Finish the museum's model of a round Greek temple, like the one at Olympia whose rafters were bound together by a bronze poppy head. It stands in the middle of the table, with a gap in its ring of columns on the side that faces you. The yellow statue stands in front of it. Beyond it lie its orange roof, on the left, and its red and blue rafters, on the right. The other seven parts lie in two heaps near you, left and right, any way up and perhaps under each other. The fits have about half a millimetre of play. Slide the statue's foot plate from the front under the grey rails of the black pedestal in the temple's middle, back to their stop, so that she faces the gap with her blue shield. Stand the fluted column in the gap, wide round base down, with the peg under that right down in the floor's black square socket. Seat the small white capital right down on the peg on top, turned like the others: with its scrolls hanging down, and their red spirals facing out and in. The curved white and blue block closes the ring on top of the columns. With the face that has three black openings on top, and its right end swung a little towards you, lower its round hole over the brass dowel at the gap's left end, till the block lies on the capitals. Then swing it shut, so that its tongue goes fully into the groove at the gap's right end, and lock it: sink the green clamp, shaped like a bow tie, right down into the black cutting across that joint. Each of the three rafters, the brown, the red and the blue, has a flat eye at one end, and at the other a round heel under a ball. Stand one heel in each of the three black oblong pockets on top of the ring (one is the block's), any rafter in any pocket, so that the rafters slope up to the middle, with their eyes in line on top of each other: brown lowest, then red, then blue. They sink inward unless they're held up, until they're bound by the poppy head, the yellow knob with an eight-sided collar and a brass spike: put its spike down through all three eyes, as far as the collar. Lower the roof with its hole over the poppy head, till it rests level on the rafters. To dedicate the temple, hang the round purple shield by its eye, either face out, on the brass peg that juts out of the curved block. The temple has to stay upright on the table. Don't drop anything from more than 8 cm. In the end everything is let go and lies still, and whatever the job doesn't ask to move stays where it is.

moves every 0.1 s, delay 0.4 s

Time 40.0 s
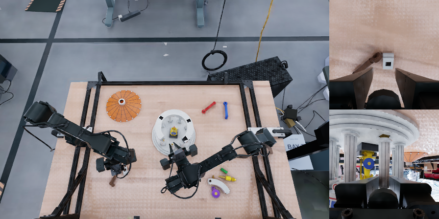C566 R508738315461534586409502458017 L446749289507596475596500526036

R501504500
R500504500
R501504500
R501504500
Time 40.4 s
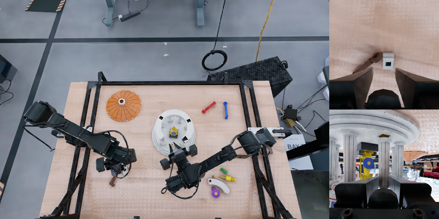C566 R507738315461532586409501458017 L446749289507596475596500526036

R500504500
R501504501
R501504500
R501504500
R500504500
R501504500
R501504500
R500501500499495499490
R500498500499491499490
R499499499499485499490
R499500499500482500490
R500502499501487500490
R500503499501493500490
R500502500
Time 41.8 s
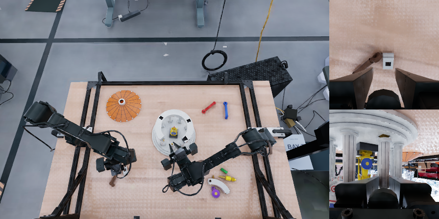C566 R508738315452535580414500449017 L446749289507596475596500526036

R500503501
R500505500
R500505500
R500505501
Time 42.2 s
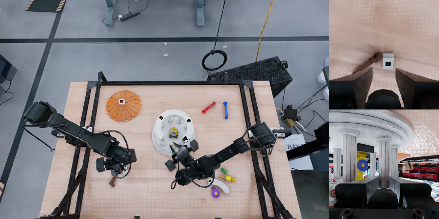C566 R507739315441534574422502437017 L446749289507596475596500526036

R500504501
R501503501
R501503501
R501503501
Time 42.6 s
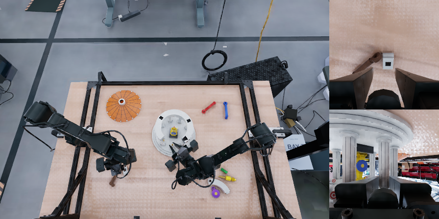C566 R507740315441533574422501438017 L446749289507596475596500526036

R501503501
R501504501
R501503501
R501503501
R501504501
R501503501
R501504501
R501504501
R500503501
R501504501
R501503501
R501504501
R501503501500500499514 L504504497501501501500
R501504501500500499505 L508507493501502500500
R501503501 L510508492500503500500
R502503502 L508506493
R501502502 L505509495
R500501502 L503512495
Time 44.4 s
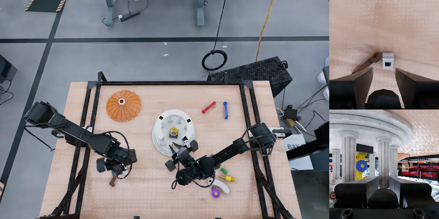C566 R507741314441534573423500437022 L447750288506597475597500525036

L501513496500501500500
R503497497500504500507 L501513497
R506493493500508500507 L501514497
R506490491500509501506 L501513496
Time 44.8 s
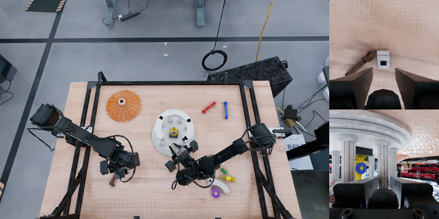C566 R507741314441534573422501437020 L449754285506597475597500523036

R505489491499506501500 L500508498
R506489490 L500503500
R507489490498501499500
R507489490498501499500
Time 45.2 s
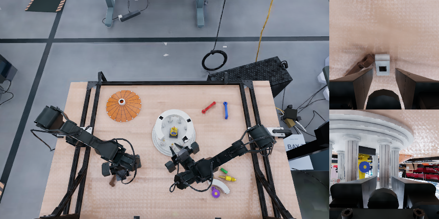C566 R509739313448534579417502445026 L450759284506597475597500522036

R507488490498501499500
R504492493
R504490496498500499500 L500500500501500500463
R506488499497499497500 L500499500500500500463
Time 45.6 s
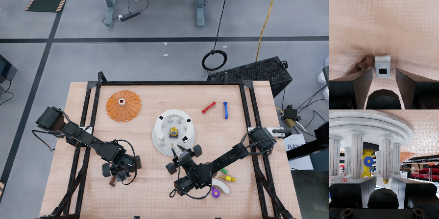C566 R512736310452536580415503447026 L450760284506597475597500522036

R507486499496498496500 L500500500500500499476
R507486499496498497500 L499500500500500500479
R507486499496498497500 L499500500500500500479
R507487499497498497500 L500500500500500500479
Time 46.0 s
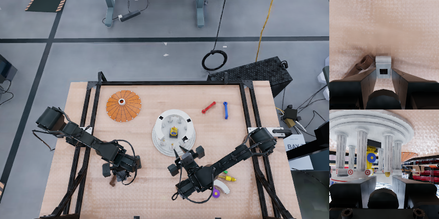C566 R515732309453539579415504448026 L450760284506597475597500522022

R506489498497498497500
R509490498496496496500
R512492499495496495500
R513492499494495494500
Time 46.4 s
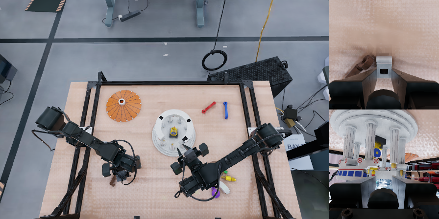C566 R518727309453545576416506445026 L450760284506597475597500522022

R513493500494496494500
R509495500496497496500
R509497499496496496500
R512498499494495496500
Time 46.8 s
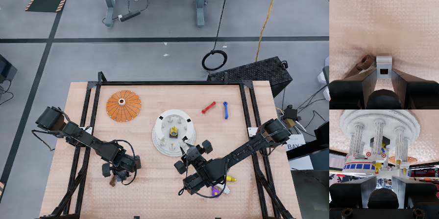C566 R523724309454552572419508442026 L450760284506597475597500522022

R514499499494494495500
R514499499494494495500
R514498499494493496500
R514499499494493496500
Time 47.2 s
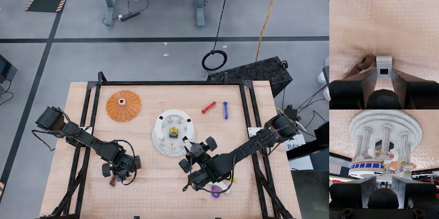C566 R527723310454560565423511437026 L450760284506597475597500522022

R513499499494493496500
R512499499495493496500
R513498499495492497500
R514499500495491498500
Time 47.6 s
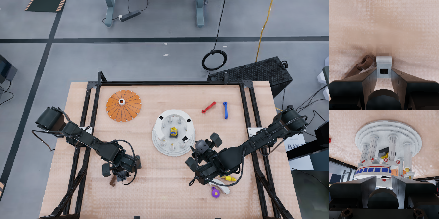C566 R533723310454568557430510430026 L450760284506597475597500522022

R514499500494491498500
R511499499495492498500
R512498499495492499500
R513498499495491499500
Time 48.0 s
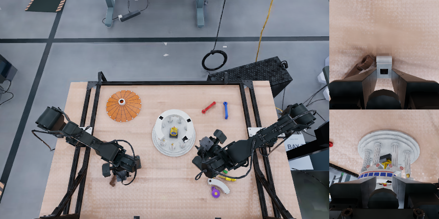C566 R539723311452574547438509422026 L450760284506597475597500522022

R513499499495490499500
R512499500496491499500
R512498500496491500500
R512499499496490500500
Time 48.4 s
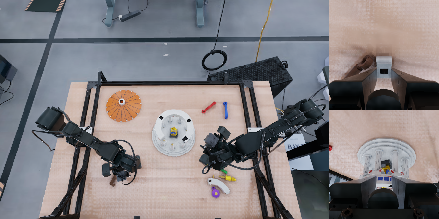C566 R545723311450578537447505416026 L450760284506597475597500522022

R512499499496490501500
R511498499497491501500
R510499499497492501500
R509499499497492501500
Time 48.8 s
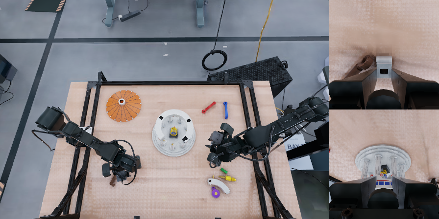C566 R550724311447581526458501409026 L450760284506597475597500522022

R508500499497493501500
R506499499498494502500
R506499499498494502500
R506498499498495501500
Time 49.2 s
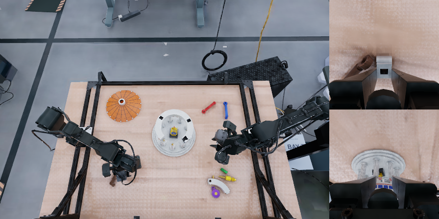C566 R555724312445582517468498405026 L450760284506597475597500522022

R504499499498496501500
R503499499499496501500
R504500499499496501500
R504499498499496502500
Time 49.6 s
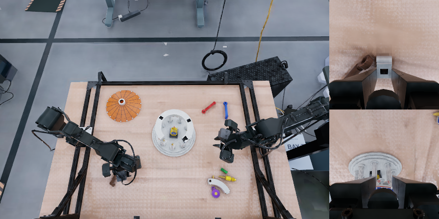C566 R557724312443582510475495403026 L450760284506597475597500522022

R504499498499496502500
R504499499499496502500
R504499500499496501500
R503499499498496501500
